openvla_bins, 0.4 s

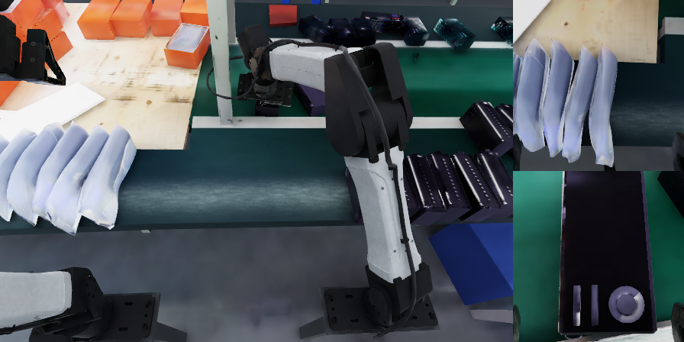R 26 -214 762, 4 -2 100, 99 13 -4, 98. L -339 -135 383, -7 10 99, 100 -4 7, 98. Camera 563, 3 -57 -82

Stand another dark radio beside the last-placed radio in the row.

129 129 159 128 128 128 254 128 128 128 128 128 128 255
